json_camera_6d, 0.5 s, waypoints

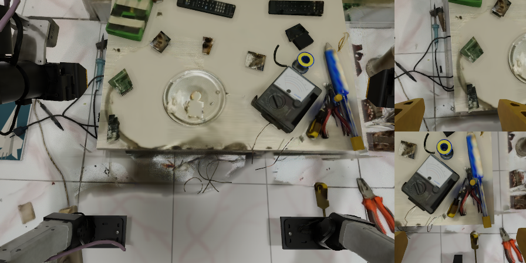R 368 -78 477, -2 -21 98, 100 1 3, 94. L -264 -107 515, 6 -27 96, 100 8 -4, 63. Camera 743, 0 -25 -97
{"right": {"position": [0.368, -0.078, 0.477], "rotation": [0.018, -0.977, -0.214, 1.000, 0.013, 0.028], "gripper": 0.094}, "left": {"position": [-0.264, -0.107, 0.515], "rotation": [0.064, -0.961, -0.271, 0.996, 0.077, -0.038], "gripper": 0.063}}

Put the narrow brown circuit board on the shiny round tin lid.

{"right": {"position": [0.368, -0.078, 0.477], "rotation": [0.018, -0.977, -0.214, 1.000, 0.013, 0.028], "gripper": 0.094}, "left": {"position": [-0.114, -0.187, 0.623], "rotation": [0.101, -0.937, -0.334, 0.992, 0.121, -0.040], "gripper": 0.062}}
